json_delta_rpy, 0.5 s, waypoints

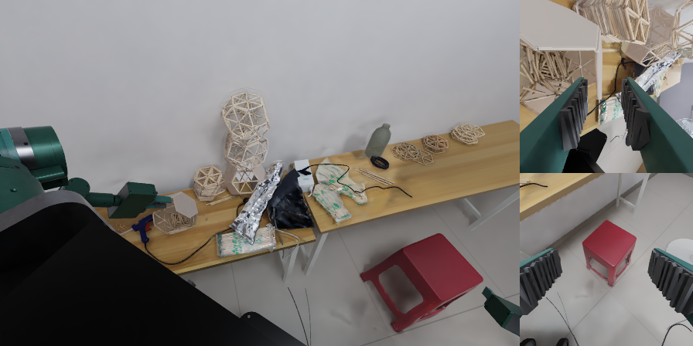R 540 -468 195, 72 0 -69, -1 -100 -1, 80. L 296 595 205, 65 -31 -69, 50 -51 70, 29. Base. Head 30 50. Camera 47 40 969, 55 33 -77, 51 -86 -1

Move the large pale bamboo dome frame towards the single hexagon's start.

{"right": {"position": {"x": 0.0, "y": 0.1, "z": 0.0}, "rotation": {"roll": 0.1, "pitch": 0.0, "yaw": 0.0}}, "left": {"position": {"x": -4.3, "y": 2.3, "z": 14.8}, "grip": 0.35}, "head": {"pan": -0.1, "tilt": -0.1}}
